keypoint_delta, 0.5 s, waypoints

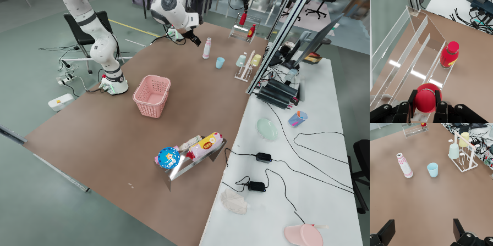R 95 478 981, 43 71 56, 70 13 -71, 88. L 727 583 1957, 41 91 -1, -2 0 -100, 30. Camera 884, 6 82 57, 100 -8 0

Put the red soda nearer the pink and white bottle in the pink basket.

R524536553464484512504461563 L454399485499501530497500470
